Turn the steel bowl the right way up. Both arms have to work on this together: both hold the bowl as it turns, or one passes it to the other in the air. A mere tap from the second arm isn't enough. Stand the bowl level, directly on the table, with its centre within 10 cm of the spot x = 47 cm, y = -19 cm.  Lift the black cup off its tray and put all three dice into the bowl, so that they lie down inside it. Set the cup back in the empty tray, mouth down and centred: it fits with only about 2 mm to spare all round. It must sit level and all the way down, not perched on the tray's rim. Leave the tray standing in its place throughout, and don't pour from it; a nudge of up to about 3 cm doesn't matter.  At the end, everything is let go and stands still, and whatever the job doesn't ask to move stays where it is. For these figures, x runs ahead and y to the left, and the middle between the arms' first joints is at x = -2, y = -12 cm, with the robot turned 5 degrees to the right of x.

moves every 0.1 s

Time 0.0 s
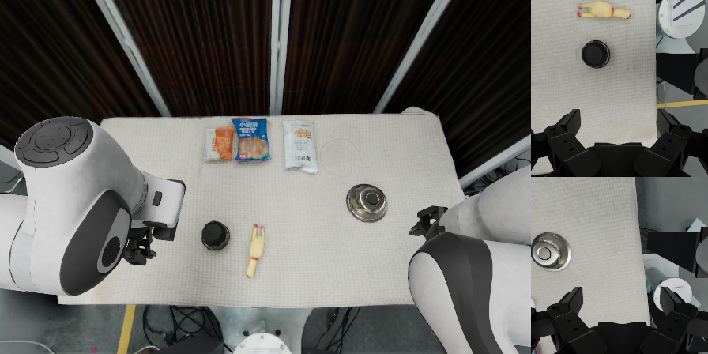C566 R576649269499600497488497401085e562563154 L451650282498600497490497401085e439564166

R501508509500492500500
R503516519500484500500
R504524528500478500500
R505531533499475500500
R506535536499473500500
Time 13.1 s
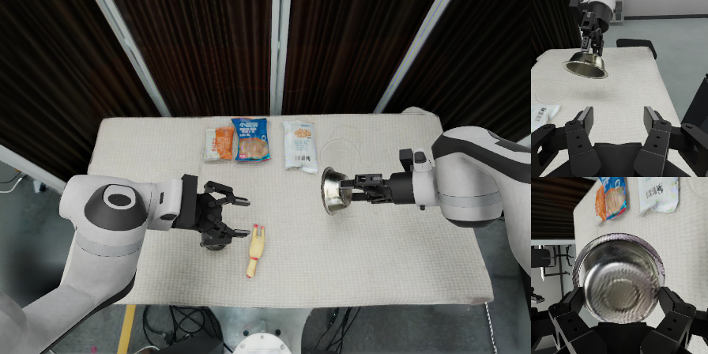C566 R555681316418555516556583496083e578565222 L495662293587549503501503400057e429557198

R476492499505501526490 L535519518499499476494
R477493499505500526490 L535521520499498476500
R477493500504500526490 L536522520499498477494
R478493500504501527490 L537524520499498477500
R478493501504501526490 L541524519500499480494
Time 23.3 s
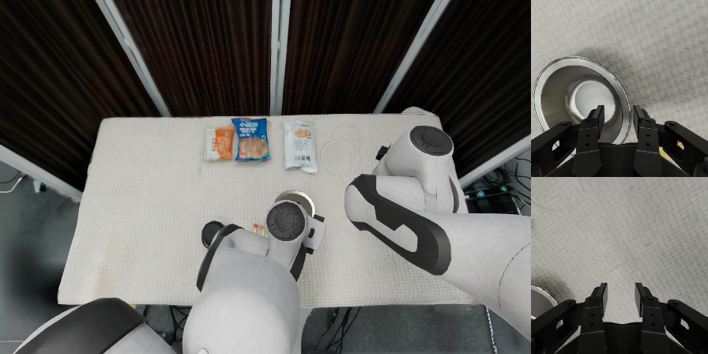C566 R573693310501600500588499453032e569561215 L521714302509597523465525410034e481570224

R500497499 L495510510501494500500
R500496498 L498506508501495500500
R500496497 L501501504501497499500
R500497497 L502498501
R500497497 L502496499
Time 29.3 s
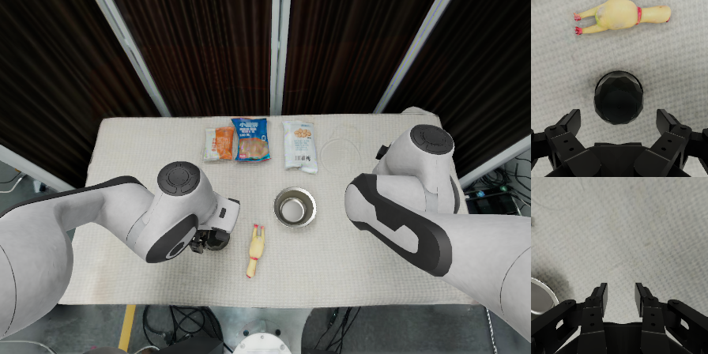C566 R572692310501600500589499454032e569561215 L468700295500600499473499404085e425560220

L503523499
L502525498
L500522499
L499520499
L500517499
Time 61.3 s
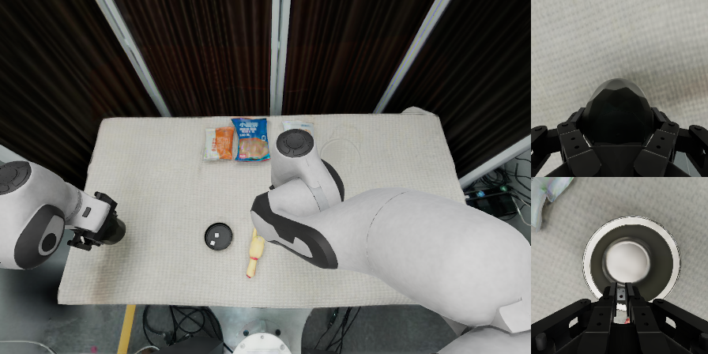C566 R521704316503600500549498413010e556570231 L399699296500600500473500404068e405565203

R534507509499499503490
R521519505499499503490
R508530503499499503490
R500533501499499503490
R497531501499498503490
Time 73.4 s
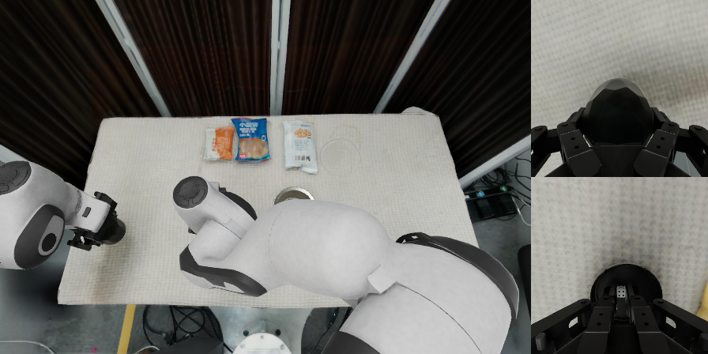C566 R469718296501600500600499504010e540581241 L399699296500600500473500404068e405565203

hold
R500494499
R500488500
R500479500
R500472500
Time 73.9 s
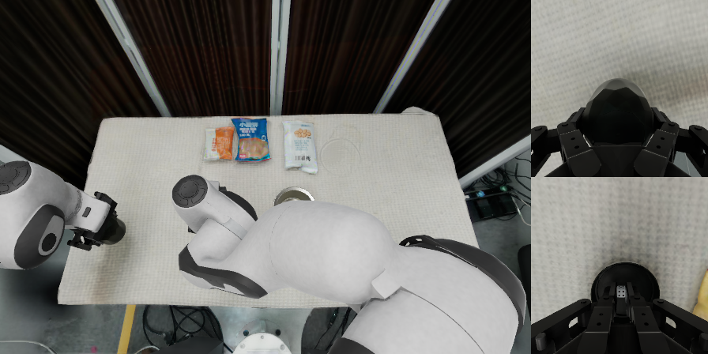C566 R469715297501600500600499504010e541580239 L399699296500600500473500404068e405565203

R509462502
R518455504
R533464509
R544476512
R549488512
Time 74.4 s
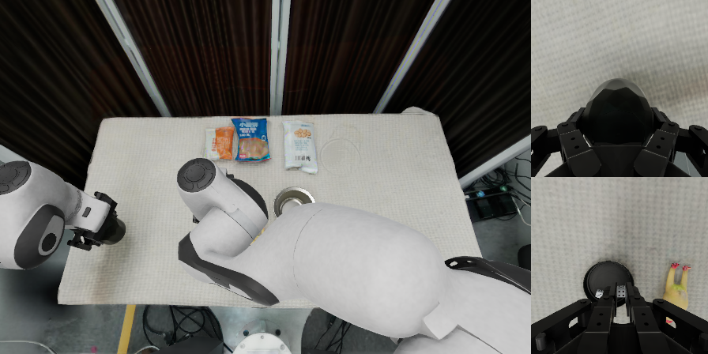C566 R477702300502600501600498503010e546573232 L399699296500600500473500404068e405565203

R550498511
R547501511
R544501512500498502490
R543500514500498503490
R543500516501498503490
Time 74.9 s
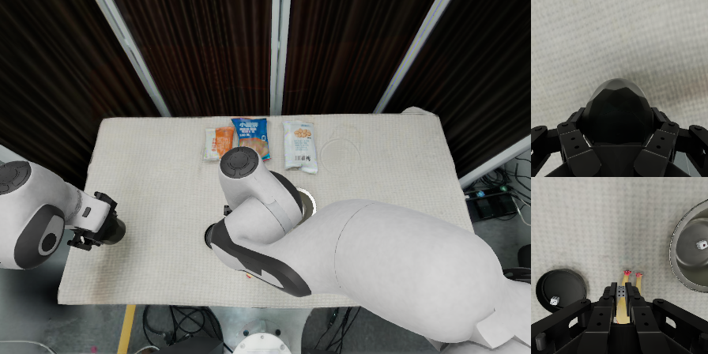C566 R496702304503600498600497502010e553569230 L399699296500600500473500404068e405565203

R543499516501497503490
R544499517502497502490
R544499517502497502490
R544499517502498502490
R542506517502498502490
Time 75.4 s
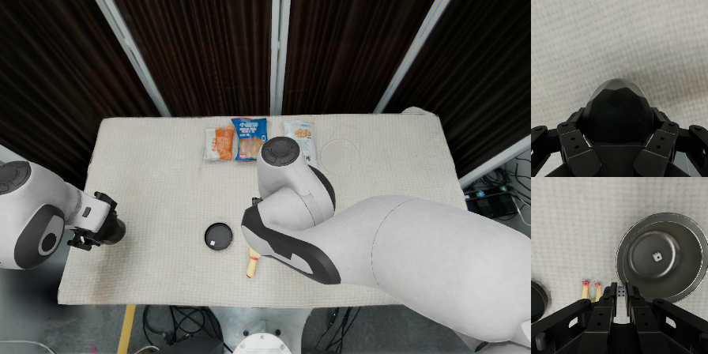C566 R514702309502600498600498502010e558568229 L399699296500600500473500404068e405565203

R541513517502498502490
R532515514502497502490
R520526510501497502490
R508537508501497502490
R499539508501496502490
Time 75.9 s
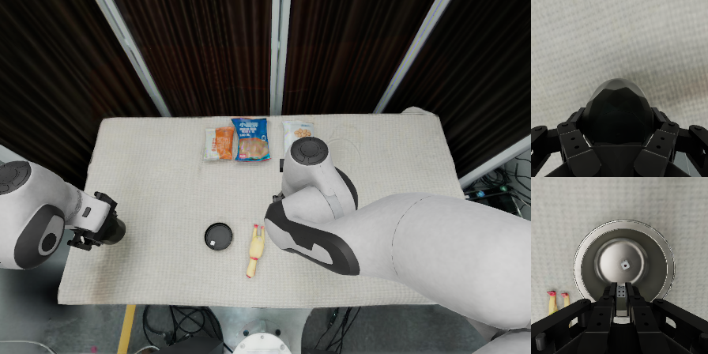C566 R525705311502600499600498501010e561568230 L399699296500600500473500404068e405565203

R496538508501496502490
R495529509501496501490
R495519510502497501490
R495511512503497500514
R495507513503497500509
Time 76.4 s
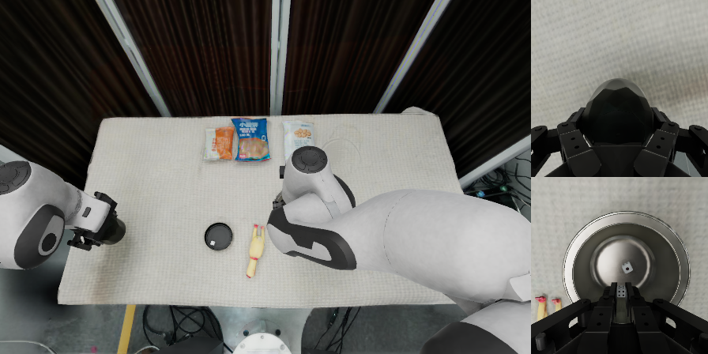C566 R525713310501600498600499502010e562572235 L399699296500600500473500404068e405565203

R496506513503498500509
R496506512502498500500
R497506511
R497507508
R498506506
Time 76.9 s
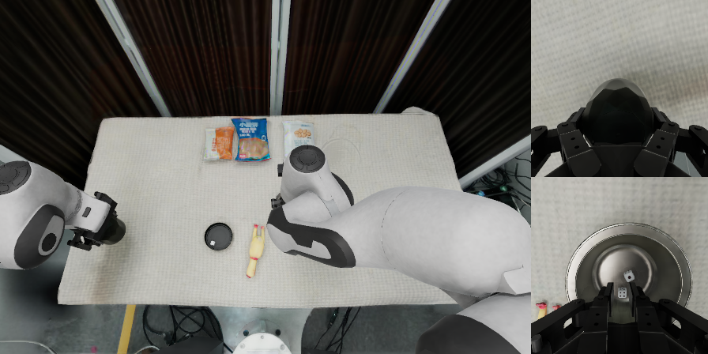C566 R524714312501600500600499505019e561573236 L399699296500600500473500404068e405565203

R499504503
hold
hold
R500478498
R500459498
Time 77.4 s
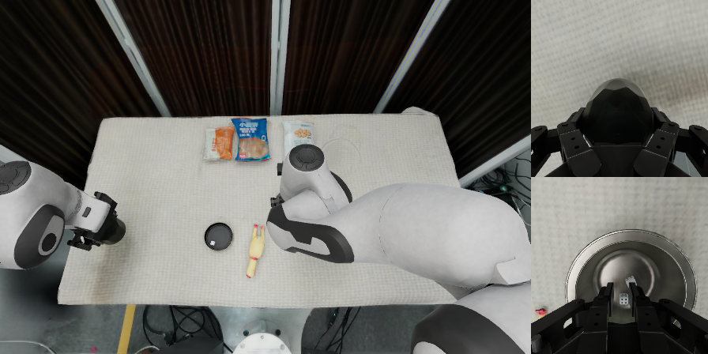C566 R524715314500600500600500504019e561573238 L399699296500600500473500404068e405565203

R488454492500504500500
R476453484499508500500
R472461478499509500500
R466475473498510500500
R462486470497512500500
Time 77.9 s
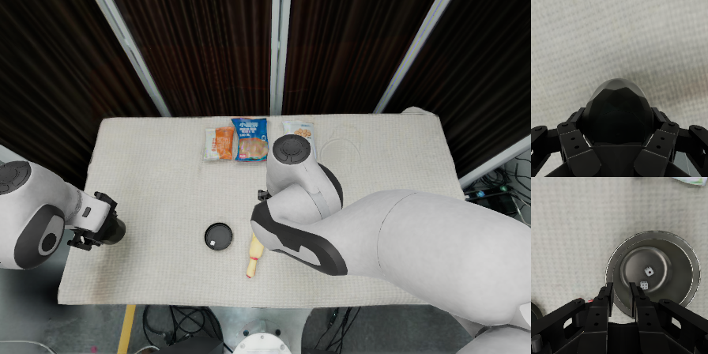C566 R514703313501600503600499496019e559569231 L399699296500600500473500404068e405565203

R461493468497513500500
R459496468497514500500
R459496469497514500500
R459496471497514500500
R460496473497514500500
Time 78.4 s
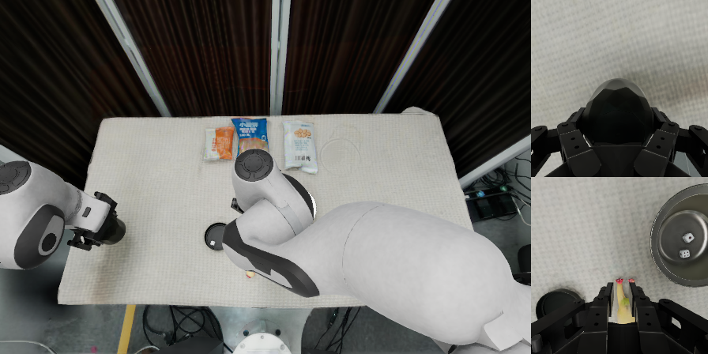C566 R498703306500600502598500481019e553569229 L399699296500600500473500404068e405565203

R459496475497514500500
R458496477497514500500
R457497478497514500500
R456499478497514500500
R457500479496514500500
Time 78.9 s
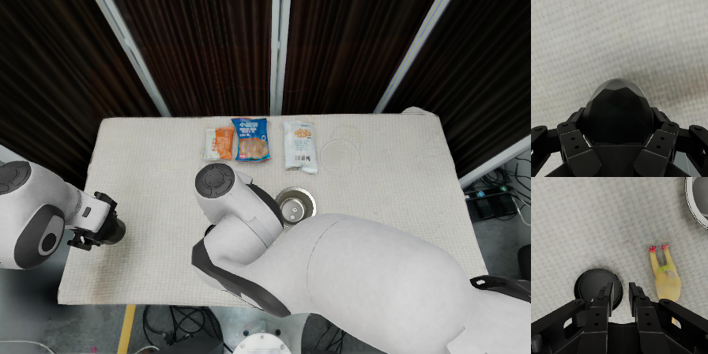C566 R482701298500600503593501463019e547569228 L399699296500600500473500404068e405565203

R461508481496512499500
R468513484497511499500
R475517488497509499500
R484516492498506499500
R492517497498504499500
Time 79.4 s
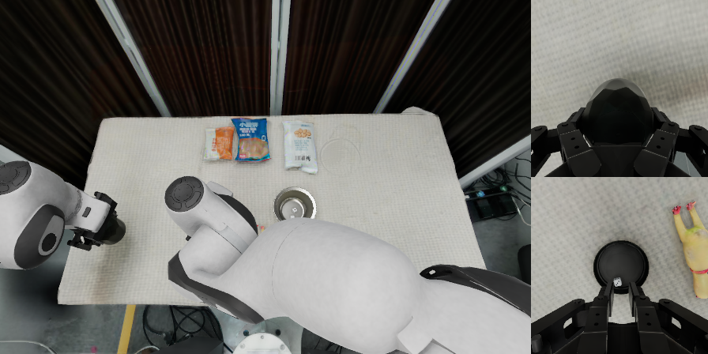C566 R468706291500600500587500451019e541573231 L399699296500600500473500404068e405565203

R497515500
R500514502
R500512502
R499511501
R499510500
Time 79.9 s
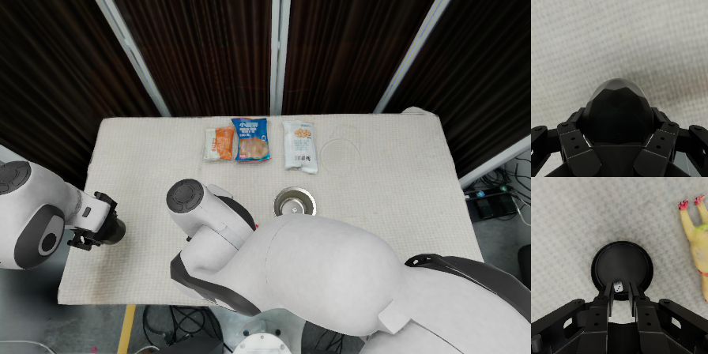C566 R468711292500600499586499449019e539576234 L399699296500600500473500404068e405565203

R498509499
R499509499
R499506500
R499503500
hold
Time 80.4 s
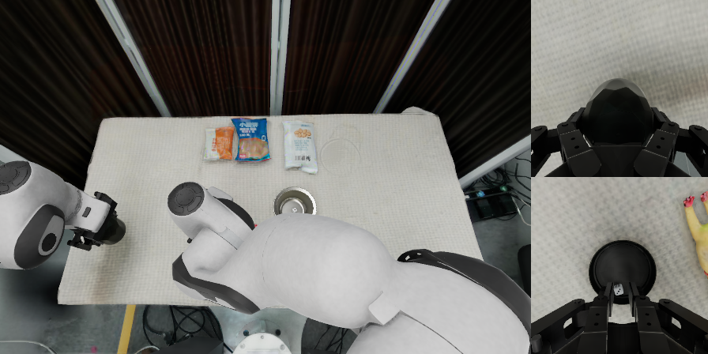C566 R468713292500600499586499449019e539577235 L399699296500600500473500404068e405565203

hold
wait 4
R500502500500503500500
R499504500500507500500
R499506500500507500500
R499507500500505500500
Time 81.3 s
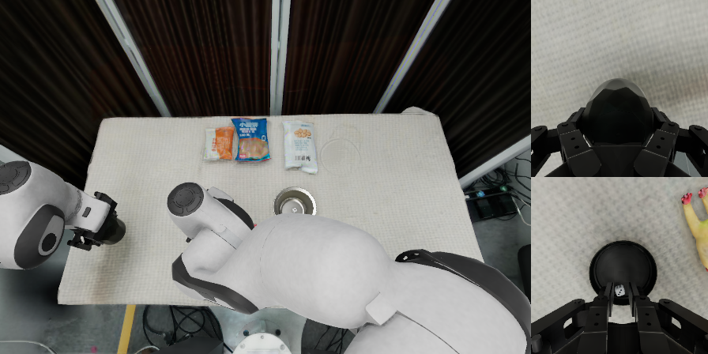C566 R467714292501600500584499446019e538578235 L399699296500600500473500404068e405565203

R499508500
R499508500
R499508501
R499508501
R499506501
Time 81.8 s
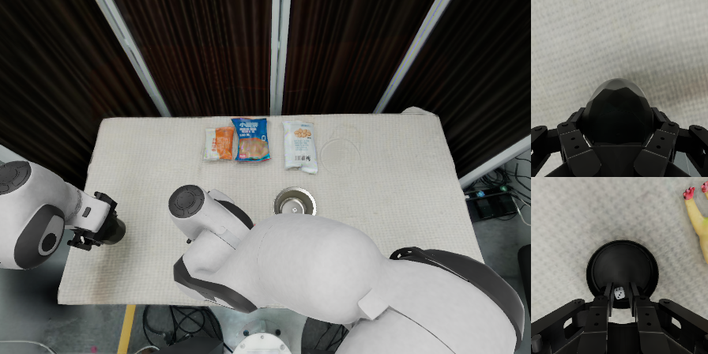C566 R467716292501600500583499444019e537579236 L399699296500600500473500404068e405565203

R499504501
R499502501
hold
hold
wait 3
R500501500500500500481
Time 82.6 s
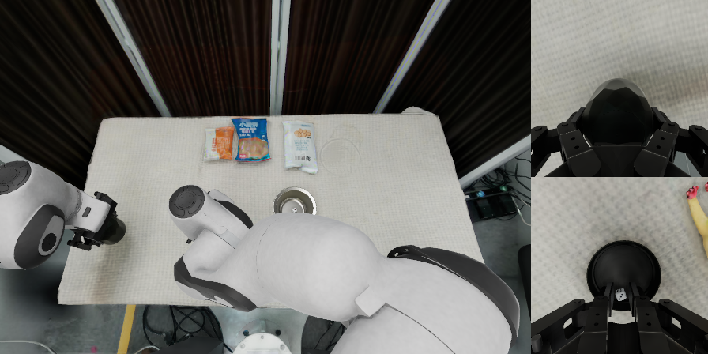C566 R467717292500600500583499444019e537579236 L399699296500600500473500404068e405565203

R500500500500500500481
R500500500500500500482
R500500500500500500488
R500500500500500500488
R500500500500500500488
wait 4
R500494500
R500488500
R501478500
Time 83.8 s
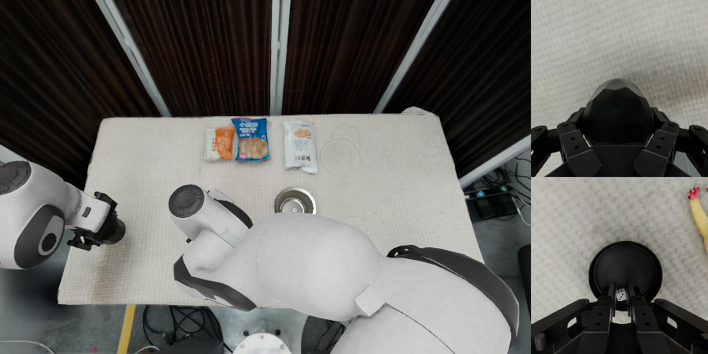C566 R467717292500600500583500444012e537579236 L399699296500600500473500404068e405565203

R502468499
R514456502
R527447505
R540455509
R550467511
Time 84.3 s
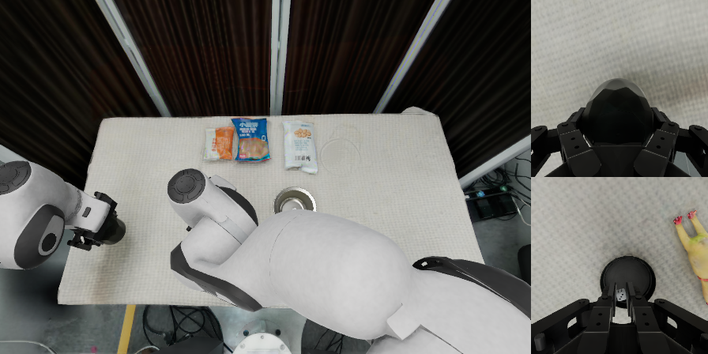C566 R471705299500600503582501443012e541575233 L399699296500600500473500404068e405565203

R555481509497499500490
R543491499496499500490
R541495498496498500490
R539495500496498500490
R543493504497498501490
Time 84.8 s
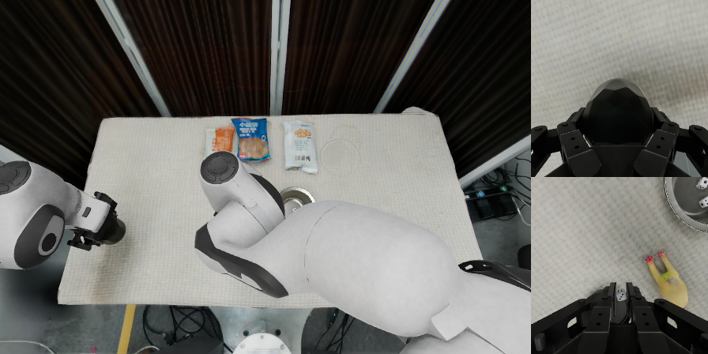C566 R485704305501600501582500443012e547572232 L399699296500600500473500404068e405565203

R536492502
R539491503
R541491504
R545492506
R536492502
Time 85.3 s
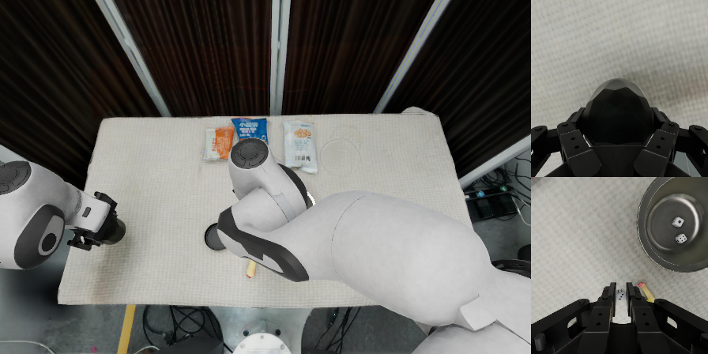C566 R497703311502600501582499443012e551571233 L399699296500600500473500404068e405565203

R537492503
R538492504
R542492506
R534492503
R535498504
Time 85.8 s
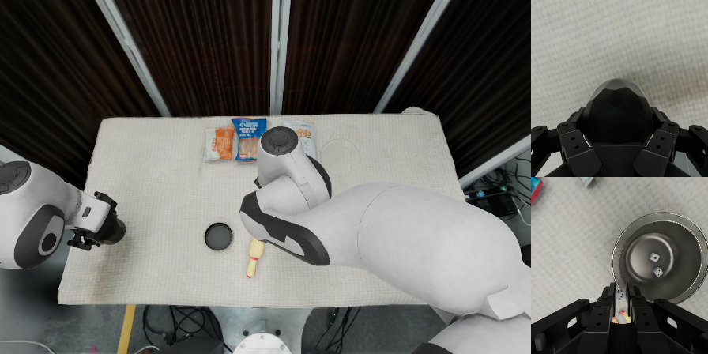C566 R511703317502600501582498443012e555571233 L399699296500600500473500404068e405565203

R533502503
R532505504
R523505500
R513512497499499503490
R505517494498499503490
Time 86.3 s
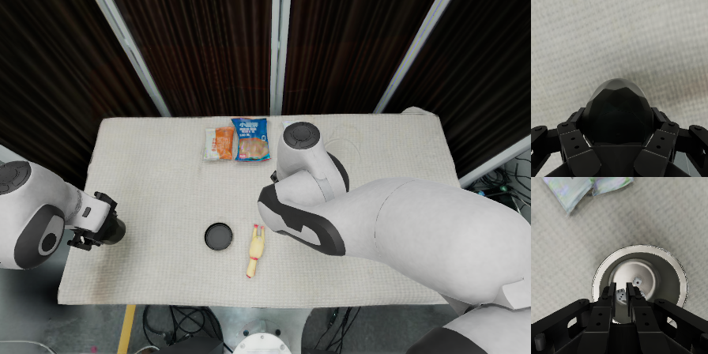C566 R522705321503600501582498443012e558572235 L399699296500600500473500404068e405565203

R500520493498498503490
R500520493498498502490
R501517495
R502512496
R502509497
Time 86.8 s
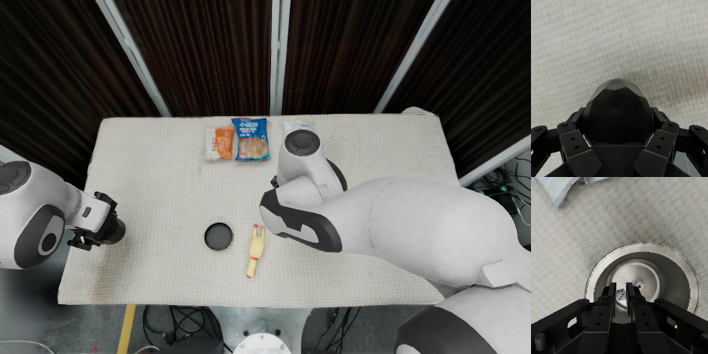C566 R522712320501600499582499442012e558574238 L399699296500600500473500404068e405565203

R502508497
R501508498
R501508498
R501506498
R501504498
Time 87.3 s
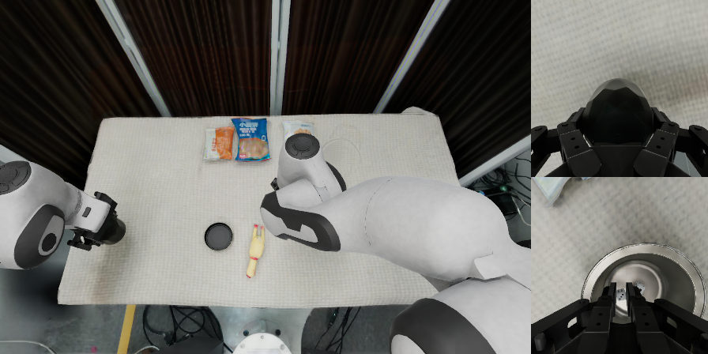C566 R522715320501600499582499442012e558576240 L399699296500600500473500404068e405565203

R501501498
hold
hold
hold
R501499499
R501499499
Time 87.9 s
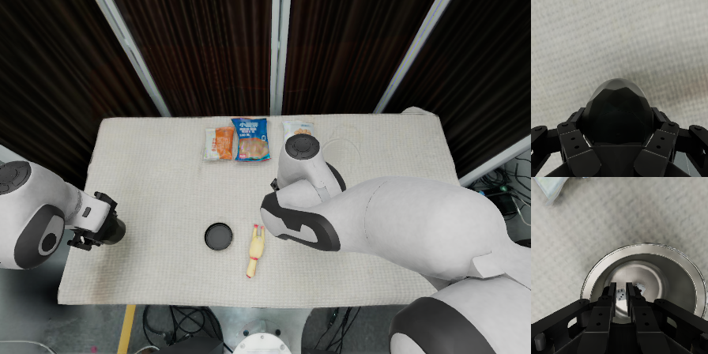C566 R522715320501600499583499444012e558576240 L399699296500600500473500404068e405565203

hold
hold
hold
hold
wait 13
R500499499500501500514
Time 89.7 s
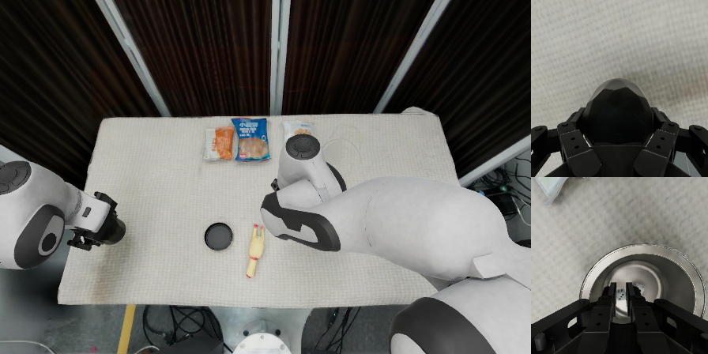C566 R523715320501600499583499444012e558576240 L399699296500600500473500404068e405565203

R500499499500500500511
R500500499500500500511
hold
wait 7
R500490501 L515500500498500501490
R500479500 L530500500497500501490
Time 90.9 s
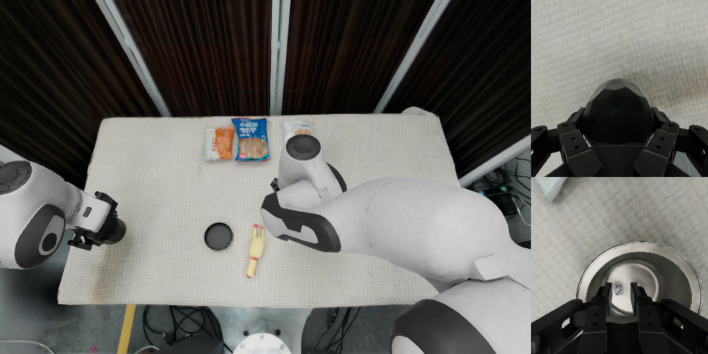C566 R523715319501600499583499444023e558575240 L399699296500600500473500404068e405565203

R500469500 L544500500495499502490
R501471498 L539500499496499502490
R502469496 L541501497495499502490
R504468494 L540501496494498502490
R505466494 L544502494493498502490
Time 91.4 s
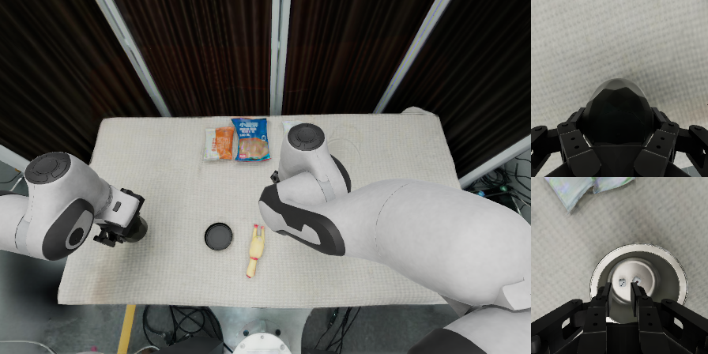C566 R522704321500600501582500443023e558571234 L416699297500600496471496404068e407564207

R505473494 L534502495494498503490
R514476494 L536502495494498504490
R523479494 L536503495494497504490
R531480494 L541503494493497504490
R527484494 L532503495494498504490
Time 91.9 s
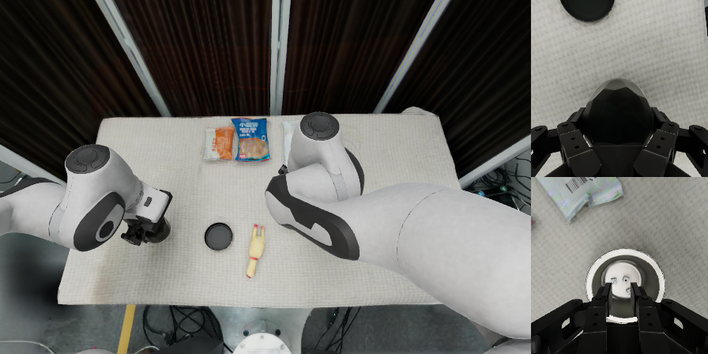C566 R528695321500600501583500444023e560567228 L432699297500600491471491405068e410563212

R529484494 L533502496494498505490
R531485493 L534501497494498506490e544489521
R535485493 L538500498494497506490e548489522
R529487494 L529500500495498506490
R532487494 L529500501495498507490
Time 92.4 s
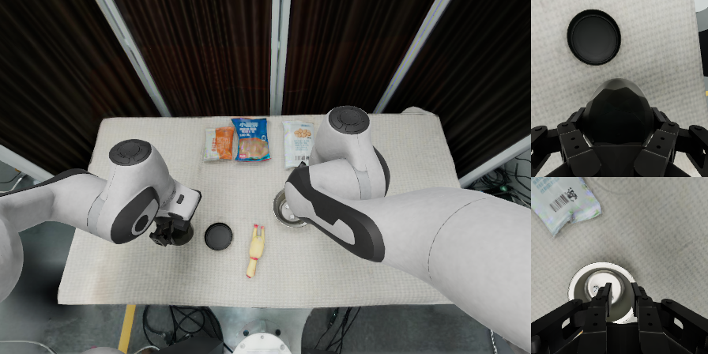C566 R539691320500600501583501444023e563564223 L447699296499599485471485405068e418562219

R533486495 L530501501495498507490
R536485494 L535500502494497506490
R530487495 L527500502496498506490
R519491495 L528500503496498506490
R508495495 L526500503497498505490
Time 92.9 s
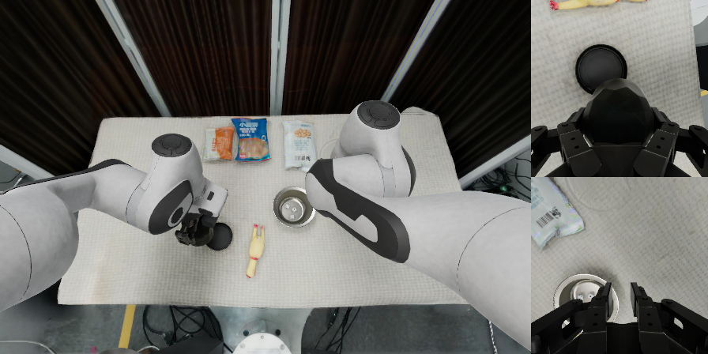C566 R550687320500600501582500443023e565563220 L459700296496598479471479407068e428561225

R501498494 L526500502496497504490
R499499495 L526499502497497503490
R499498495 L522499502497497501490
R499498496 L516504502498497500490
R499497498 L510508502498498499490
